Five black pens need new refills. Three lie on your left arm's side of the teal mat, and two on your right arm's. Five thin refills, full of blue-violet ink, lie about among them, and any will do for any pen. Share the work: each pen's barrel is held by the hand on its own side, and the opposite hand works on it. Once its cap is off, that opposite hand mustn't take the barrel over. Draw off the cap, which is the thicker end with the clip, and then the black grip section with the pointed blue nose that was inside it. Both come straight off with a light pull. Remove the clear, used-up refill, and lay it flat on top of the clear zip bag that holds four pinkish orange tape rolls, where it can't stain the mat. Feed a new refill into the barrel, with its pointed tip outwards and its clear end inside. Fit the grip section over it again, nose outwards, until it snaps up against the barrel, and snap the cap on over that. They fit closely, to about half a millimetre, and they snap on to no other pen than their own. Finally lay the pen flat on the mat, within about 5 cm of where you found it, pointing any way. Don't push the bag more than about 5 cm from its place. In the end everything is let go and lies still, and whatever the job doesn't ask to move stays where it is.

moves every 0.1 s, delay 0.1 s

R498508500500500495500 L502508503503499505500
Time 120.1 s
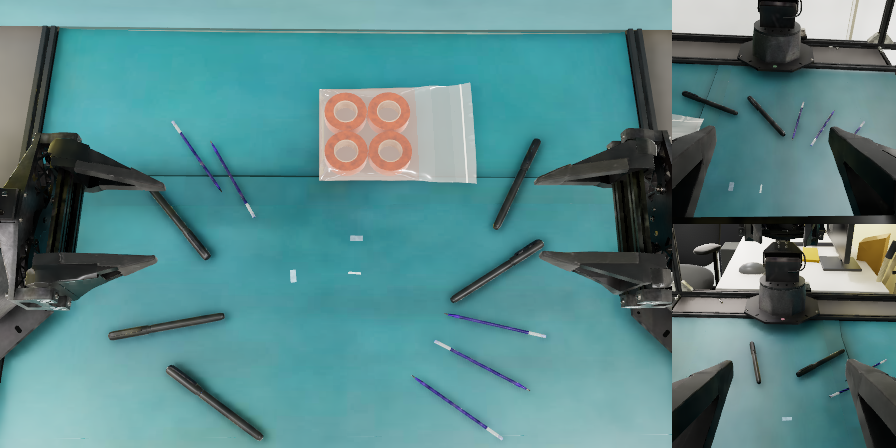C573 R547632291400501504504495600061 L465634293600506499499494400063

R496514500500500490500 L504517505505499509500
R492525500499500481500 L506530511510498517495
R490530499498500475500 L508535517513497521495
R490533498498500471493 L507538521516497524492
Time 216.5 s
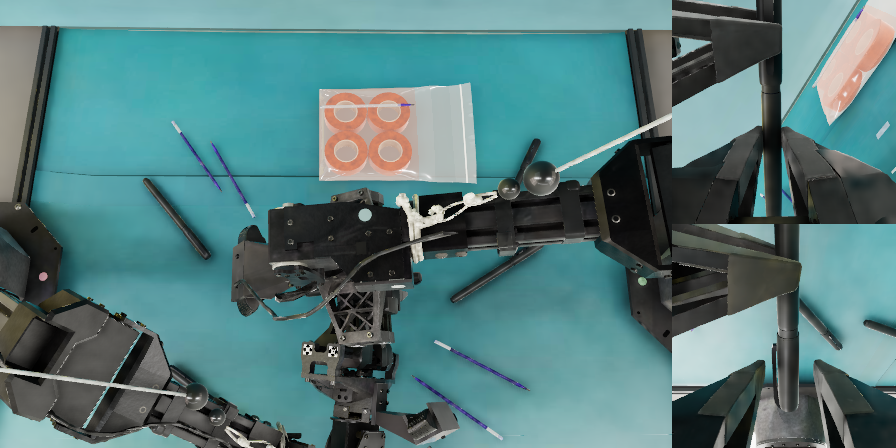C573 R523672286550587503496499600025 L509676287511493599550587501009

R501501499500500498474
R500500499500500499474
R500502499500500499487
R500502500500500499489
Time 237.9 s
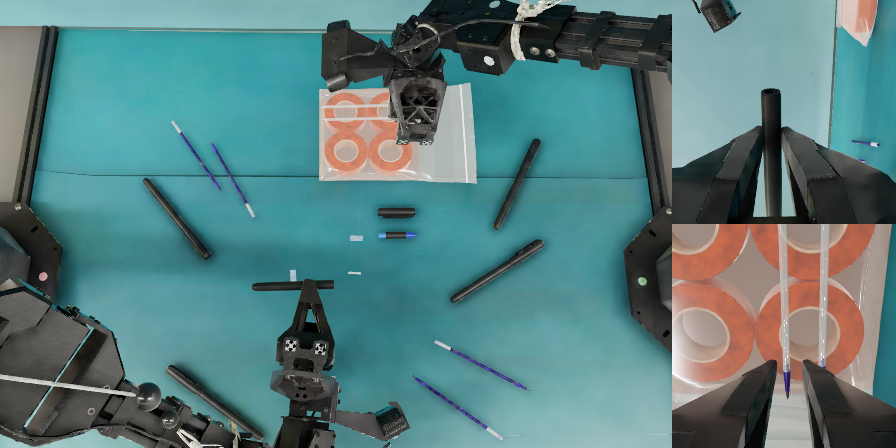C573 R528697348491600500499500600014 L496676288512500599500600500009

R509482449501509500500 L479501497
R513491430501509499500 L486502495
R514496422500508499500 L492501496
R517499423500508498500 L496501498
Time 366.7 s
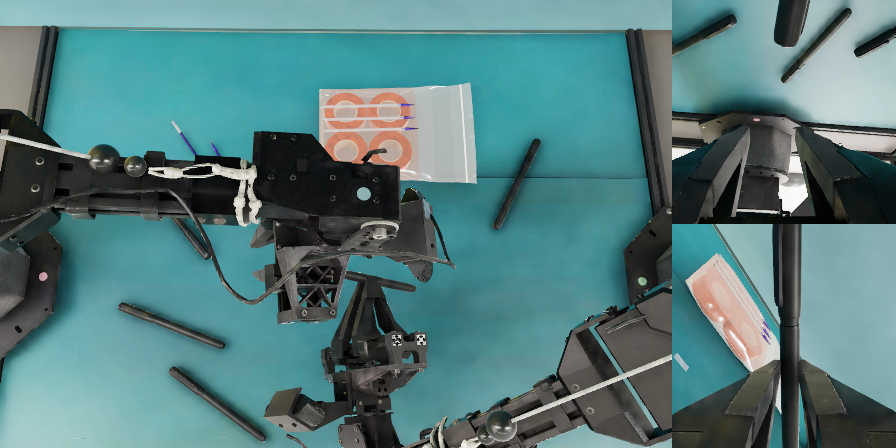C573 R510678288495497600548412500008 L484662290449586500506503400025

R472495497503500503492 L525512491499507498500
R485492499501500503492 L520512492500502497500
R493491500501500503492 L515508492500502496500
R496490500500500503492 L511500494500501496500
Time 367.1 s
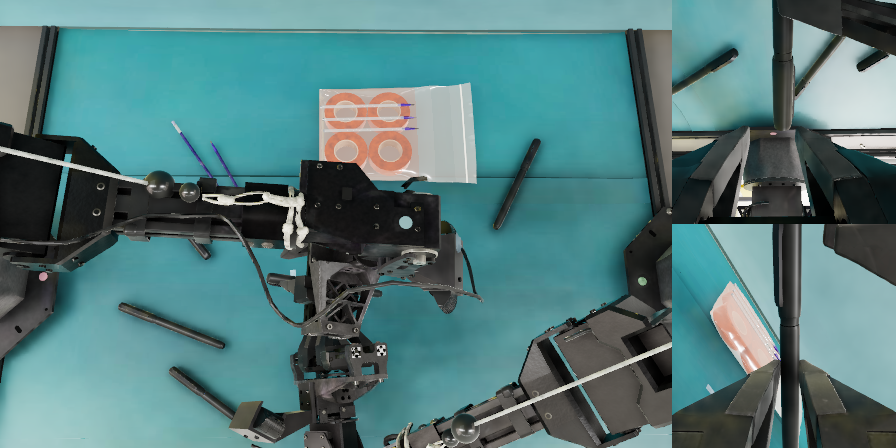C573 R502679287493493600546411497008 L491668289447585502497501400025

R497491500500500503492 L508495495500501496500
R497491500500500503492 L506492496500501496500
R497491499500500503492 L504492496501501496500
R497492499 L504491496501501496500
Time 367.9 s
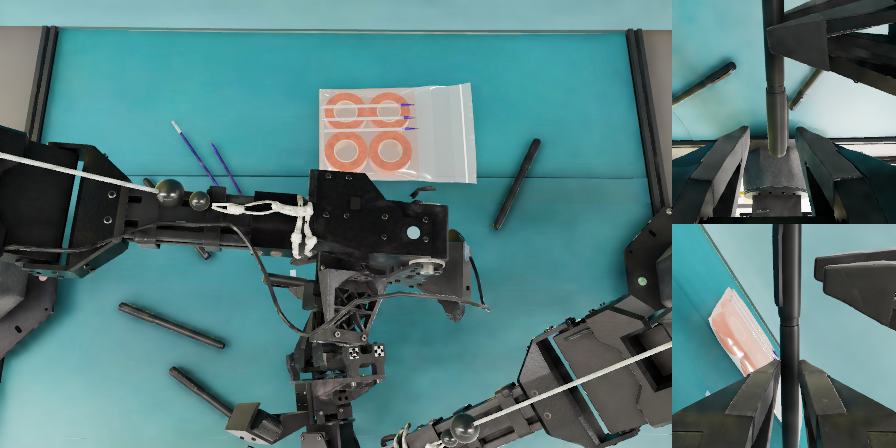C573 R502678287493493599548412497008 L493669287448585503495501400025

R500496500 L501495500
R500496500 L500495500
R500496500 L500496500
R500498499 L500498499
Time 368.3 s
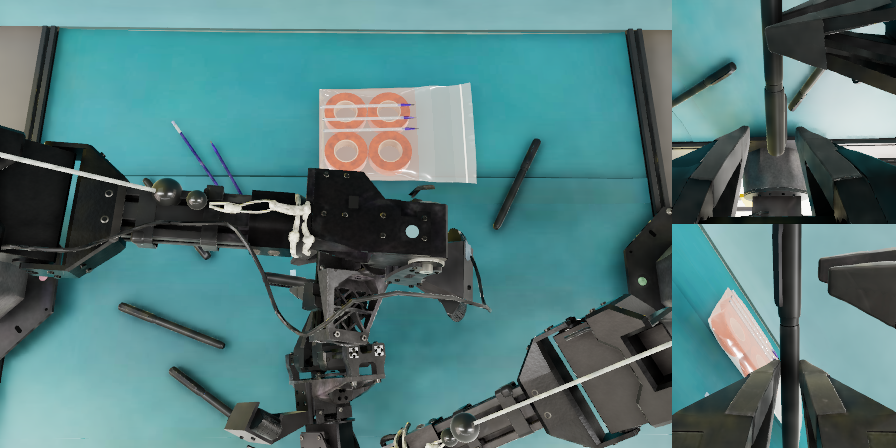C573 R501678287493493600548412497008 L493668287449586503495501400025

hold
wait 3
L493505500
L488511500
L487515500
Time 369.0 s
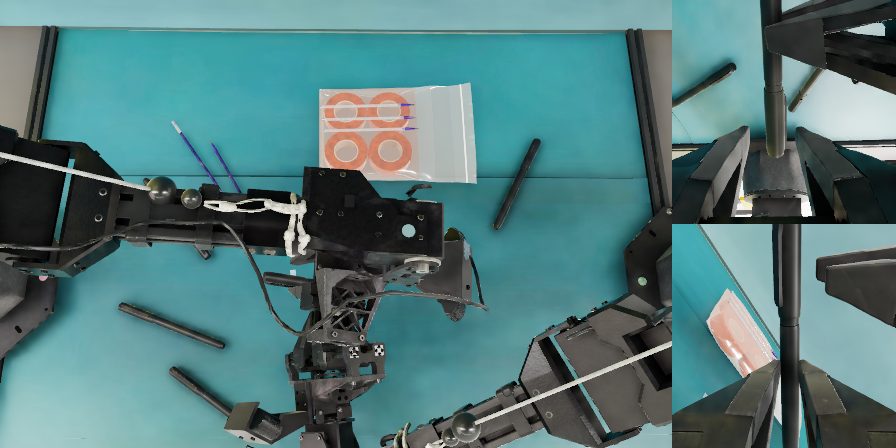C573 R501677287493493600549413497008 L492668287450587503495501400025

L488516500
L492512499
L495507500
L497503499
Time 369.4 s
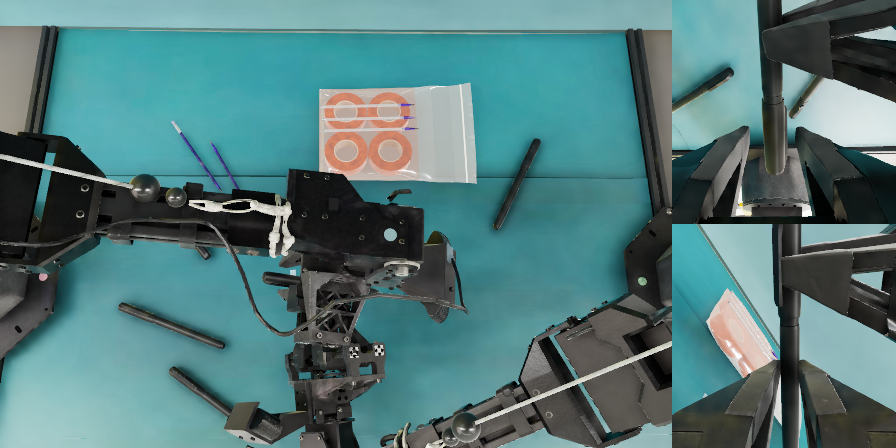C573 R501677287493493600549413497008 L489671287451587503495501400025

L498500500
L499500500501500502475
L499501500501500501475
L500502499500500501486
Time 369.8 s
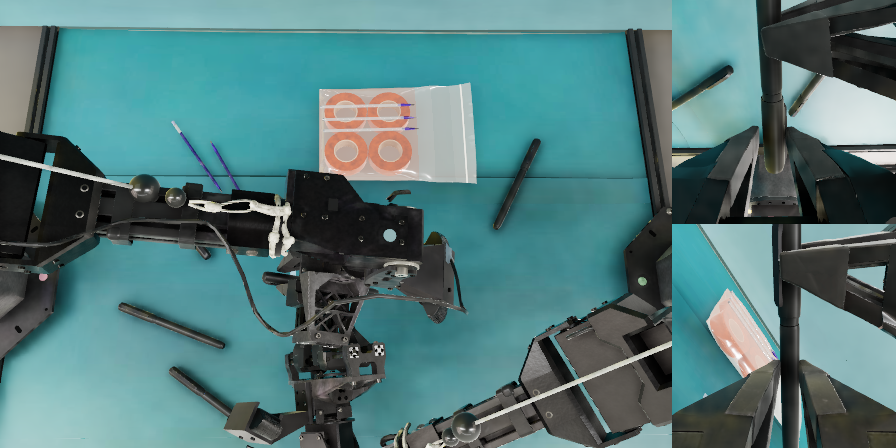C573 R501677287493493600549413497008 L489671287450587503495501400012

L500503499500499501491
L500502500500499501491
L500502500500500501491
L497500500
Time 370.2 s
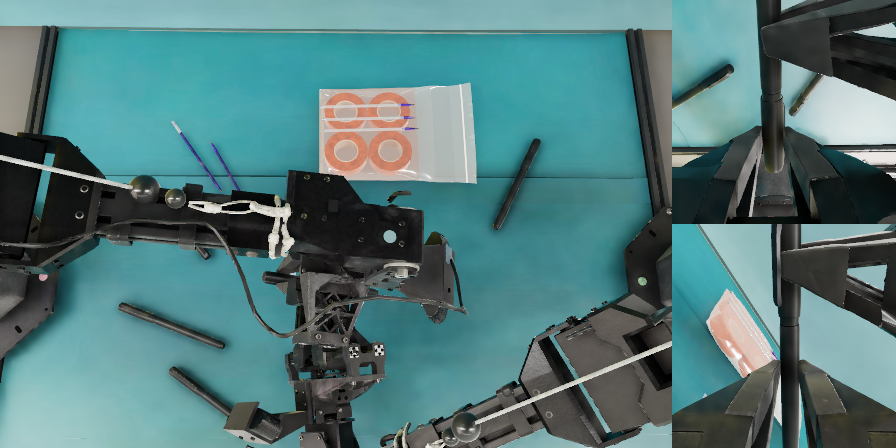C573 R501677287493493600549413497008 L489671287450587503495501400010

L493499500
L485494500
L477488501
L477488501
L481491501
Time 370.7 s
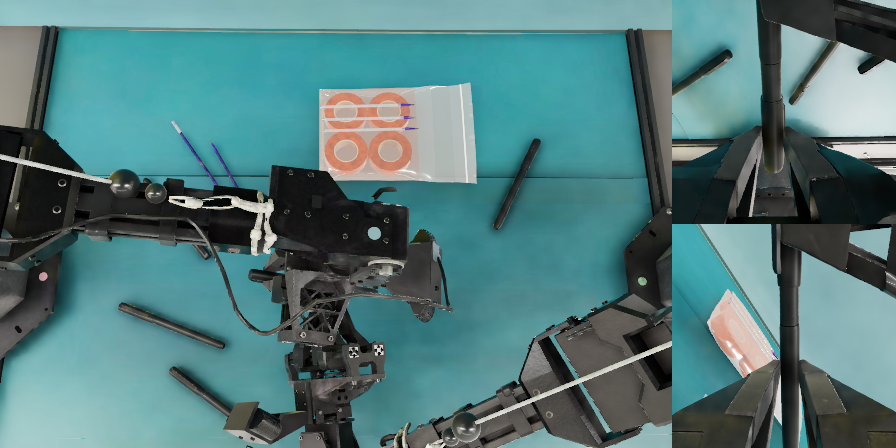C573 R501677287493493600549413497008 L485669287450586503495501400010

L485494500
L488496501
L490497501
L489497500
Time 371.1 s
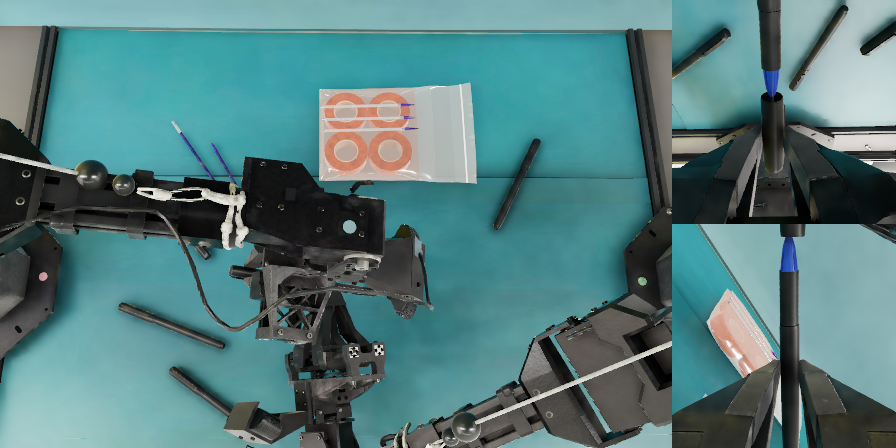C573 R501677287493493600549413497008 L480666288450587503495501400010

L488496500
L490497501
L494500500
L496501500
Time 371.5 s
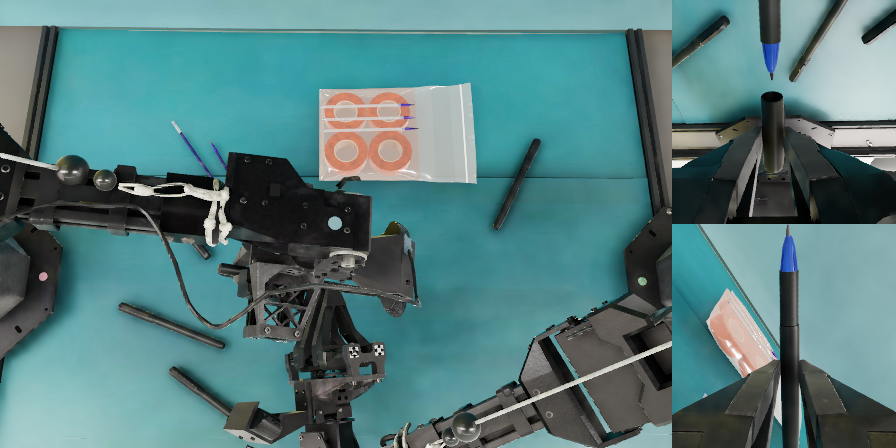C573 R501677287493493600549413497008 L478664288450587503495501400010

L497502500
L497502500
L497502500
L497501500
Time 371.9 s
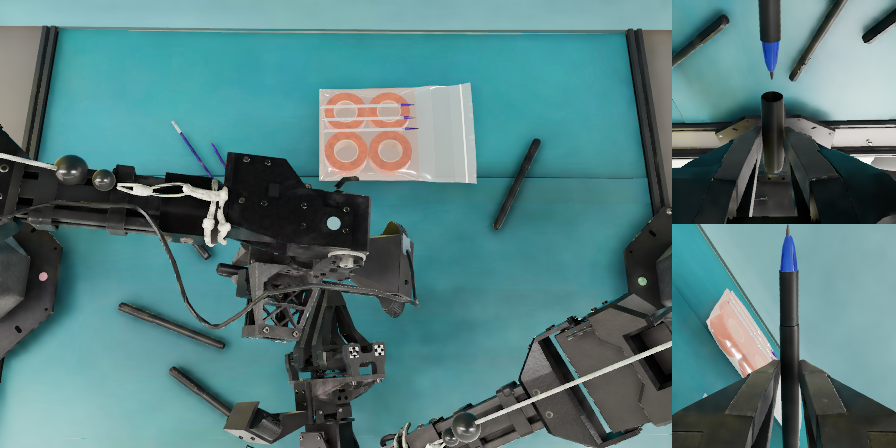C573 R501677287493493600549413497008 L478664288450586503495501400010

hold
hold
hold
hold
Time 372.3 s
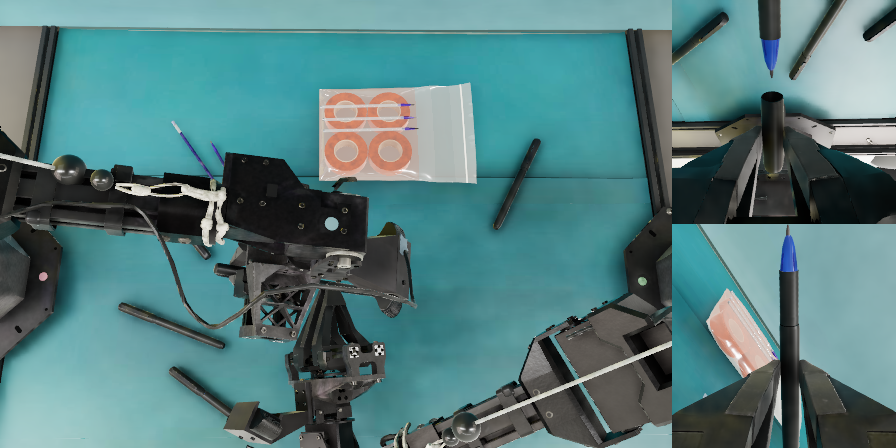C573 R501677287493493600549413497008 L477665288449586503495501400010

L501504514500499496491
L501509528500499492491
L504518549500498486491
L506524565500497481491
L515542556500496477491
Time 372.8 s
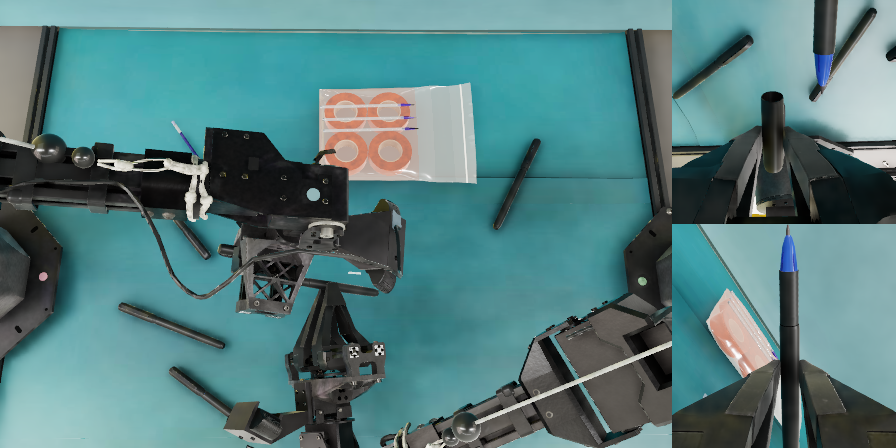C573 R501677287493493600549413497008 L478669297460592503494500400010

L522556539499496474491
L527563519499497474491
L528562508499498475491
L520552505500498484491
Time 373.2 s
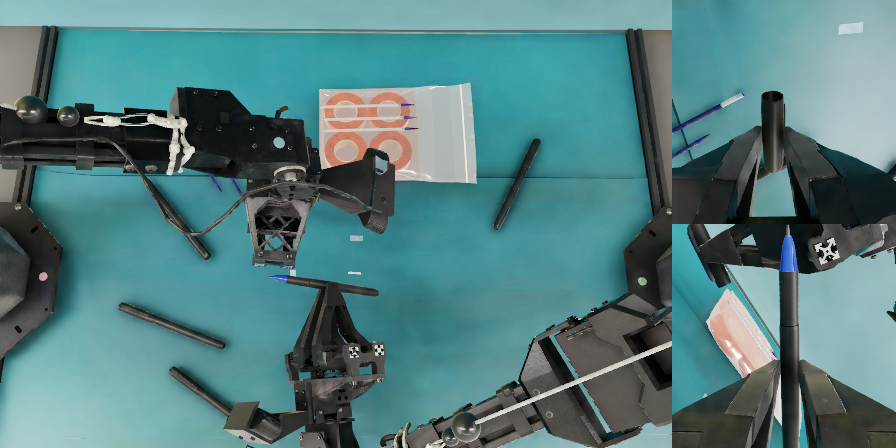C573 R501677287493493600549413497008 L485687309489599500498500400010

L511544505500499493491
L502536504
L500531504
L499520504
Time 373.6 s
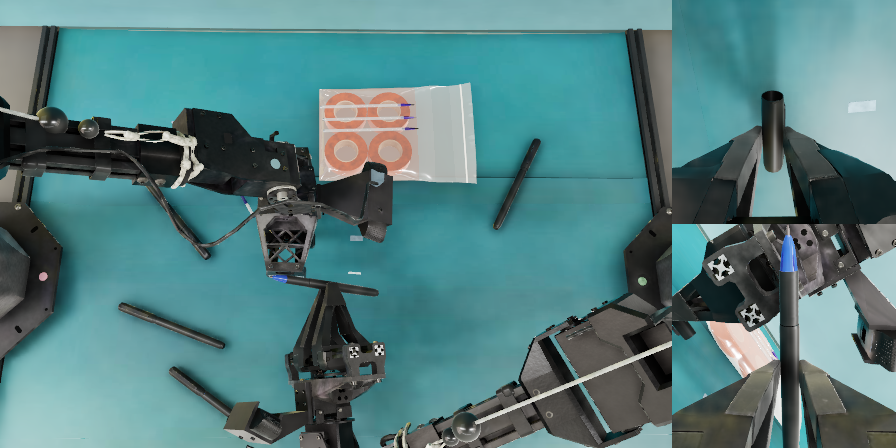C573 R501677287493493600549413497008 L490699309501600500498500400010

L498514504
L498510504
L498509504
L498508504499499501517
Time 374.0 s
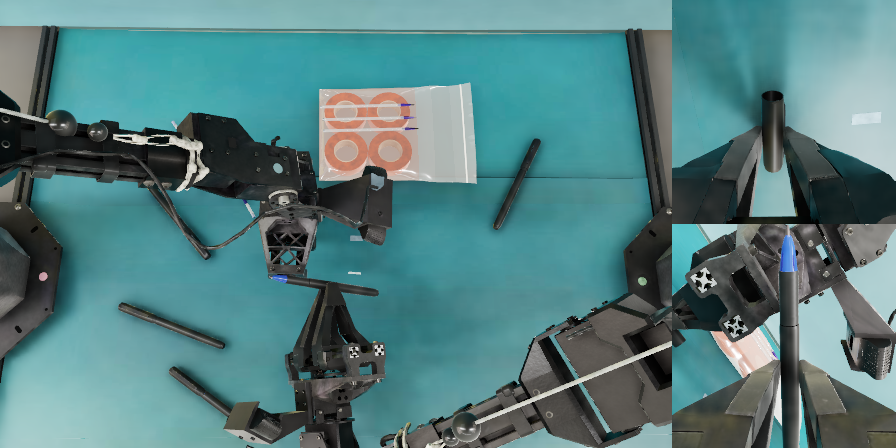C573 R501677287493493600549413497008 L490701309501600500498500400010

L498508504499499501517
L498507504500499501514
L499504502
L499502501
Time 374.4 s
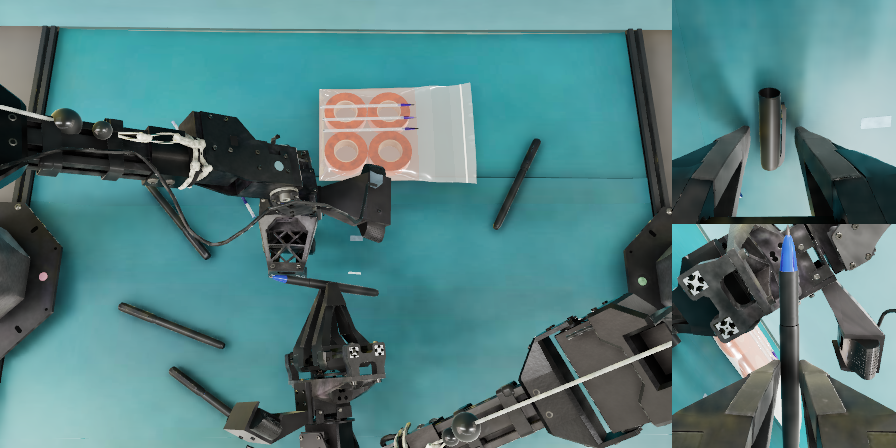C573 R501677287493493600549413497008 L489703310500600500499500400024

hold
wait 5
L500489501
L500477502
L504455500500500502500
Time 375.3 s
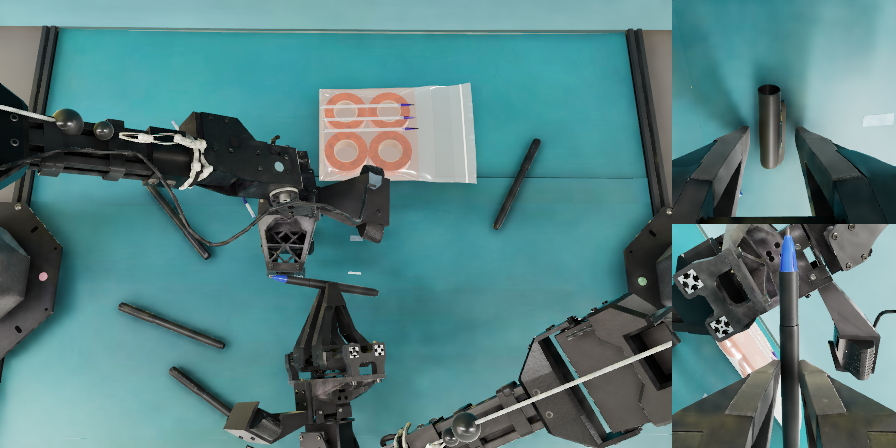C573 R501677287493493600549413497008 L488703310498600499499499400025

L511434498501500502500
L518426489501502510500
L522425479501503517500
L521435464501504521500
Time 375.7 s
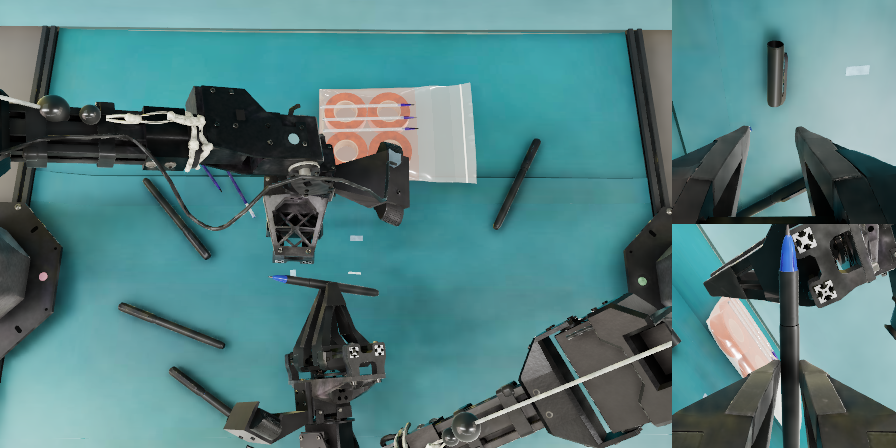C573 R501677287493493600549413497008 L491684310487599500500500400025

L517446453501505521500
L509467447500504516500
L503482445500503511500
L497499461500502505500
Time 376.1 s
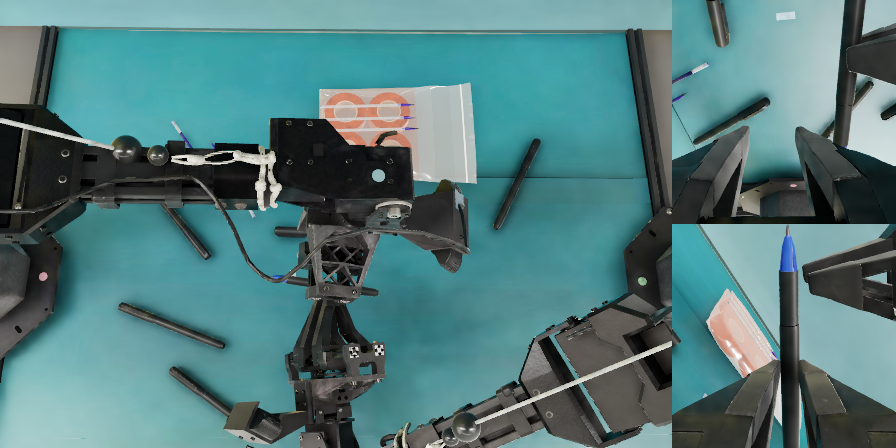C573 R501677287493493600549413497008 L495670295463593502497501400025

L494507476
L493510489
L492508496
L495500497
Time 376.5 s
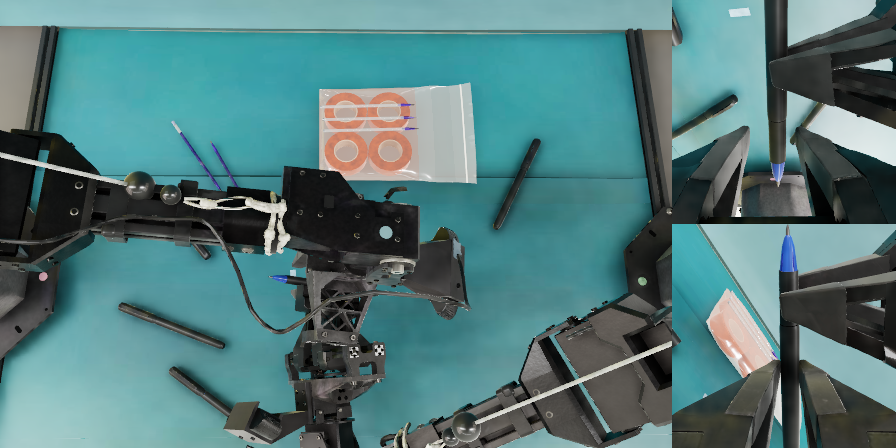C573 R501677287493493600549413497008 L493674288459591503496501400025

L498492497
L500490497
L500489497
L500489497
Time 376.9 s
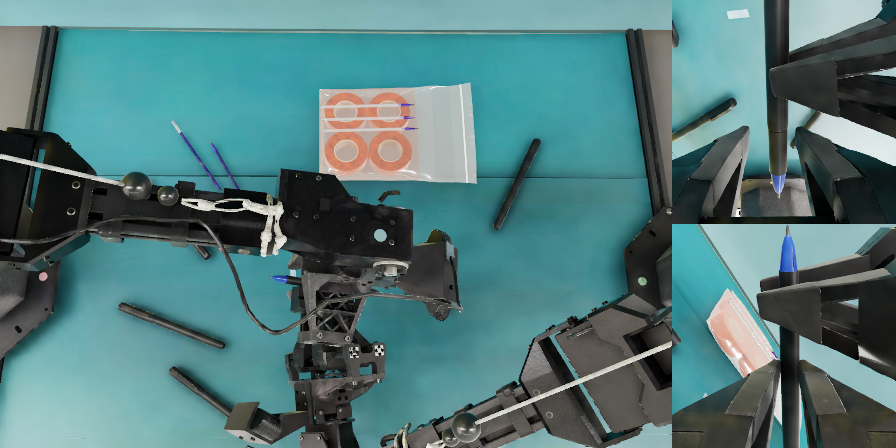C573 R501677287493493600549413497008 L492675288459591503496501400025

L500492497
L500495498
L500497498
L501499498
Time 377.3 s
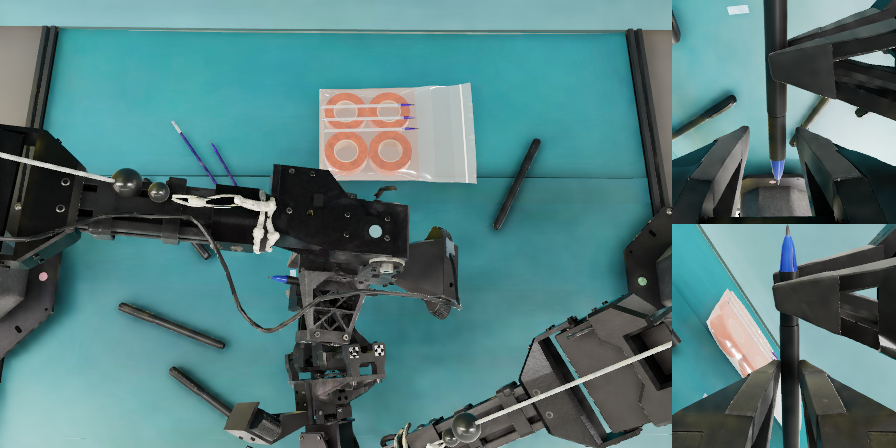C573 R501677287493493600549413497008 L492673288461592502496501400025

hold
hold
hold
L500500500500500500491
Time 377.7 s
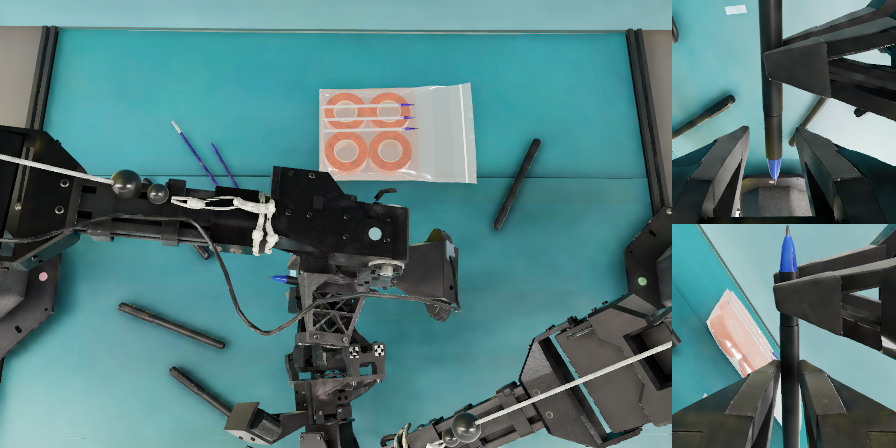C573 R501677287493493600549413497008 L492673287461592503496501400025

L500500499500500500491
L500500499500500500478
L500500499500501500482
L500500499500500500493
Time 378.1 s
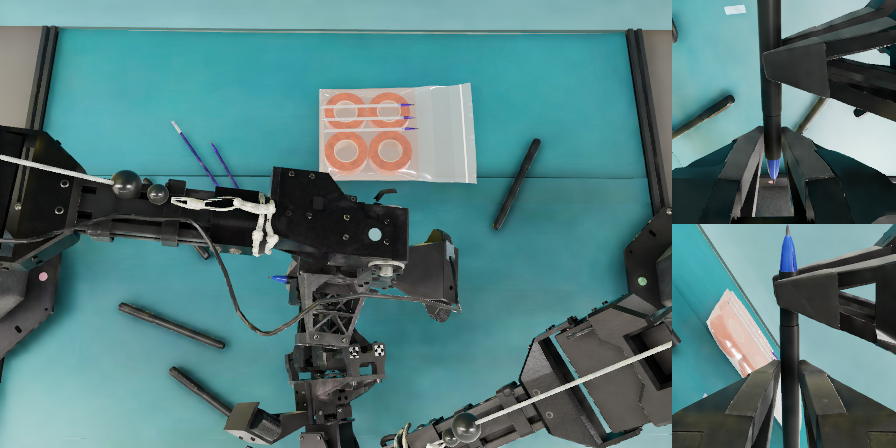C573 R501677287493493600549413497008 L492673287461592503496501400007

L500500500500500500495
L500500499500500500495
L500500499500500500495
L495498500
L491496500
L482490500
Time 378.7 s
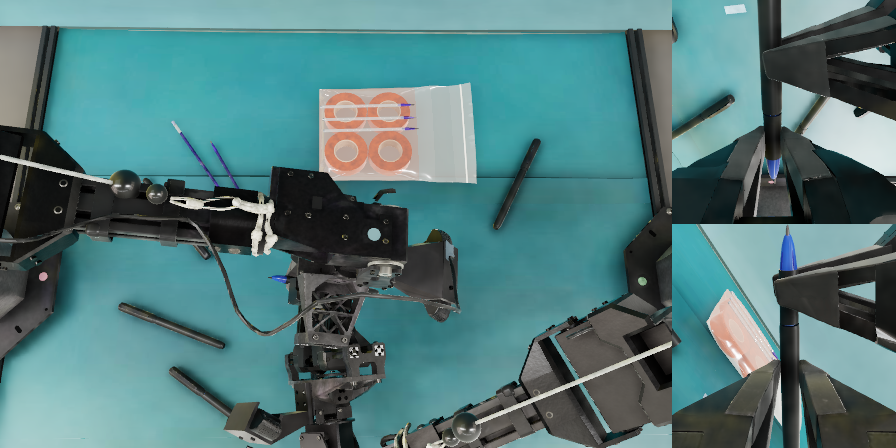C573 R501677287493493599549413497008 L491673287461592503496501400006

L477487501
L481490501
L484493501
L486494501
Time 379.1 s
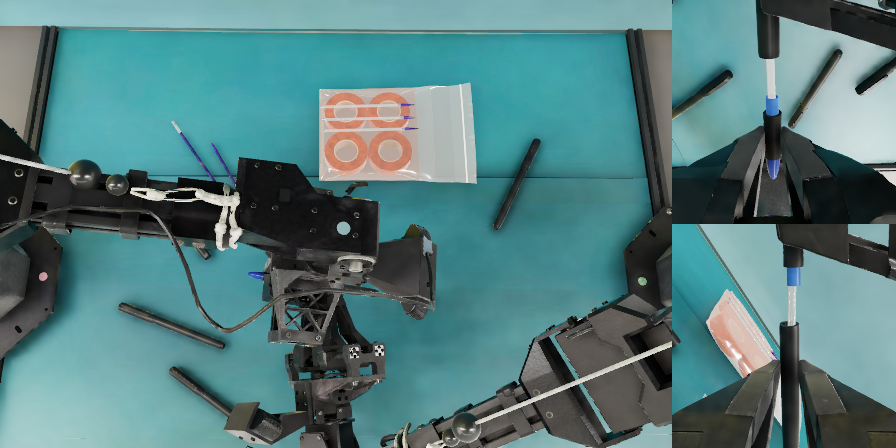C573 R501677287493493600549413497008 L485669287461592503495501400006

L486494502
L488496501
L490497501
L491498501
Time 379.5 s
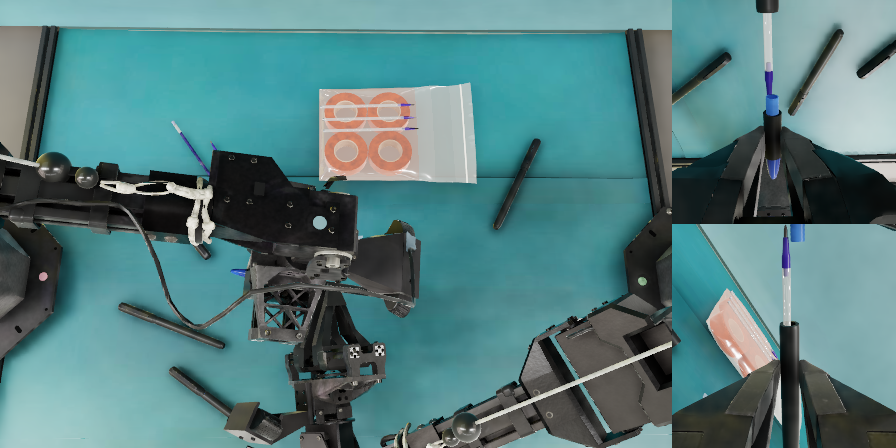C573 R502677287493493600549413497008 L481666287462592503495501400006

L491498501
L491499501
L492499501
L494501502
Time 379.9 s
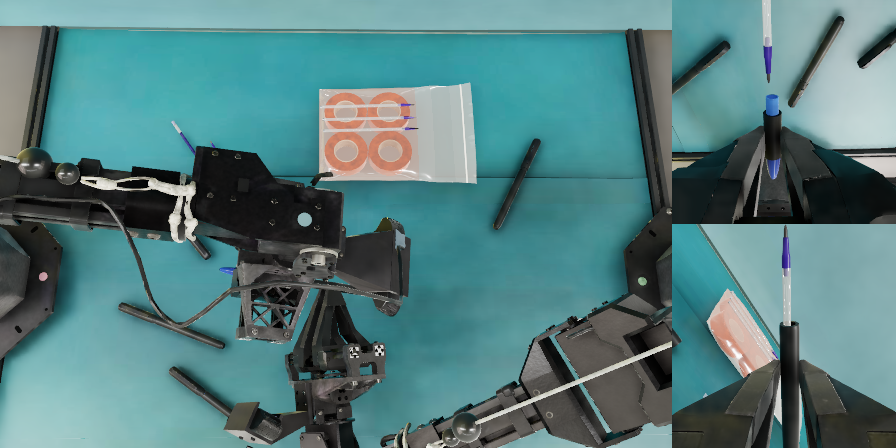C573 R501677287493493600549413497008 L479665287462592503495501400006

L496502502
L497502502
L498503501
L498503502
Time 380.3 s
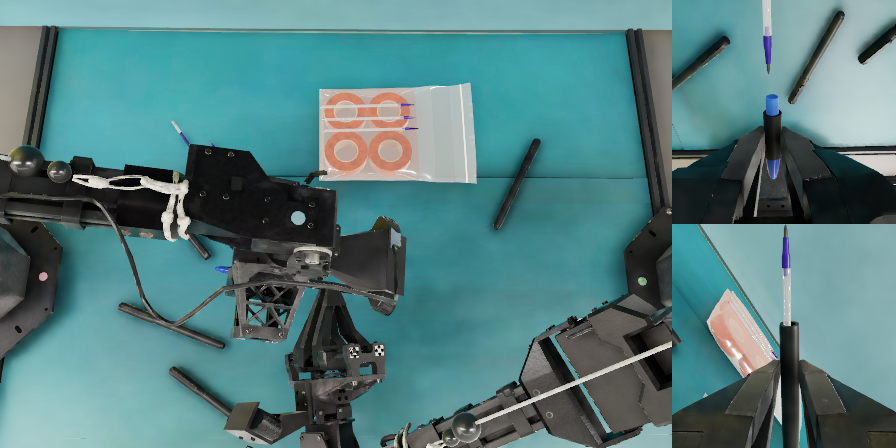C573 R501677287493493600549413497008 L478664287462592503495501400006

L498503502
L499503501
L500502501
L500502501
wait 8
L501504512500500498495
L501509524500500495495
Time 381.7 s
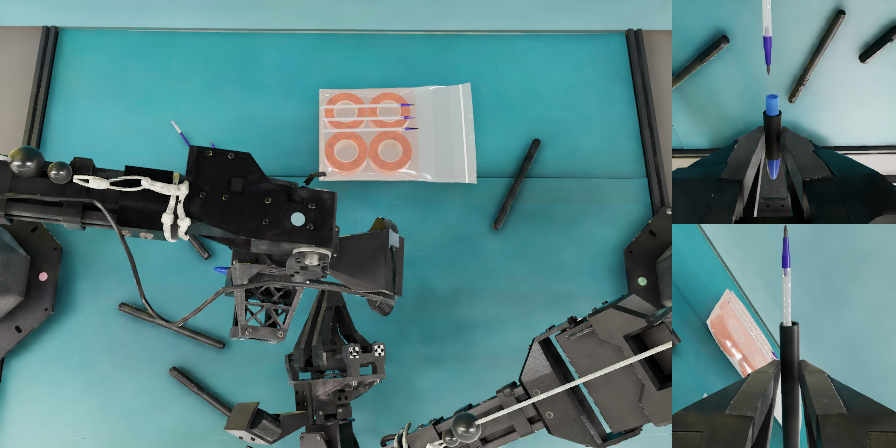C573 R501677287493493600549413497008 L477665288461592503495501400006

R504500500500500495492 L506517543500499490495
R508500500500500490492 L509521557500497486495
R514499499499500483492 L526531549500497481495
R519496498498500479492 L540538536500498478495
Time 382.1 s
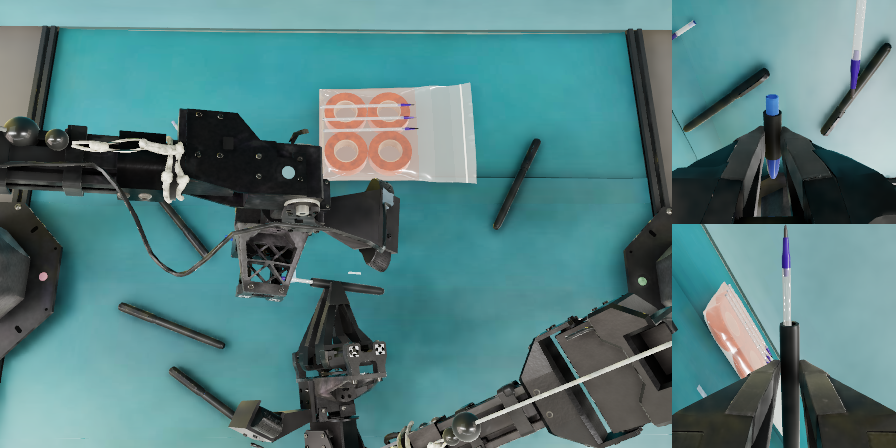C573 R503679288493492599540409496008 L480672301472596501497500400006

R520496497497500476492 L551543520500499478495
R521496495497499476492 L554548512499500479495
R517496496498499481492 L550546510499499480495
R514497497498499486492 L545544510499499482495
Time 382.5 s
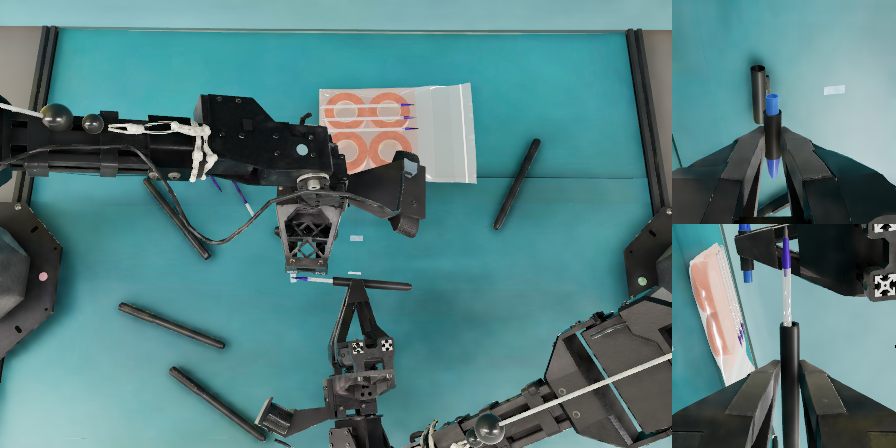C573 R510678288492496600512401497008 L497687307499600500498500400006

R510498497498499490492 L530538509500499489495
R507497497498500493492 L516534506500500495495
R504496497499500497492 L506527503
R503497497 L503521503
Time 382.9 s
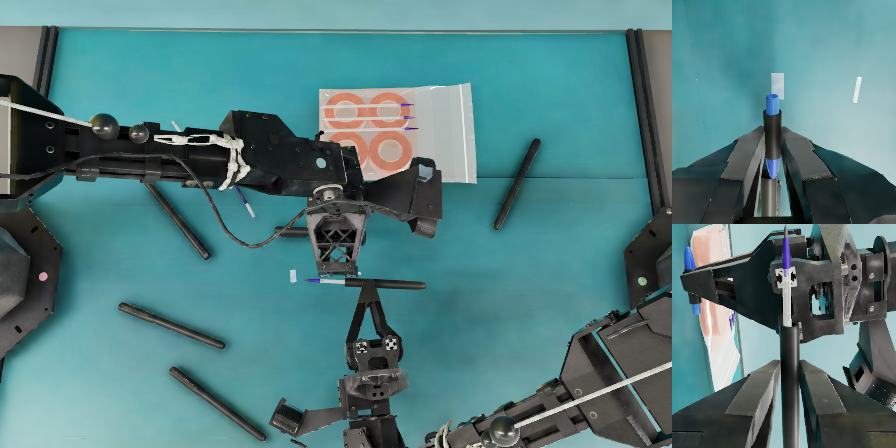C573 R513678288492499600500400498008 L506699309511599500499500400006

R502496497 L501512503
R502496497 L500508503
R502496497 L500504504
R502497497 L500503503
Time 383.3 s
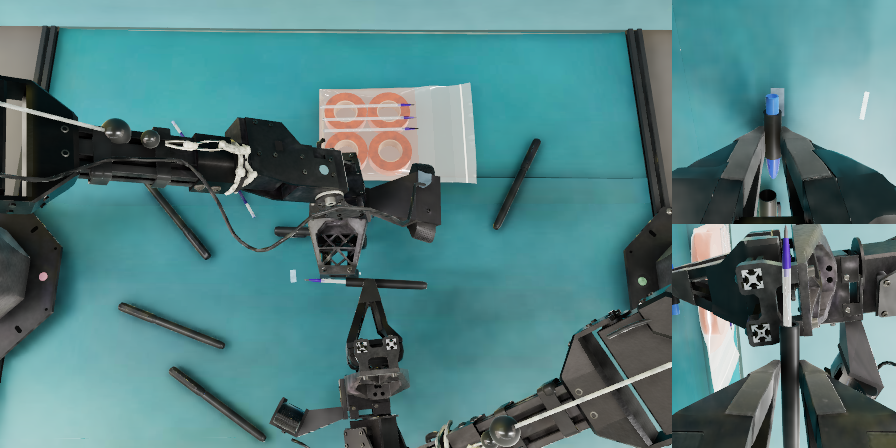C573 R513678288492499600499400499008 L507702309512599500499500400006

R501497498 L500503503500500500515
R501498499 L500503503500500500515
L499503503500500500512
hold
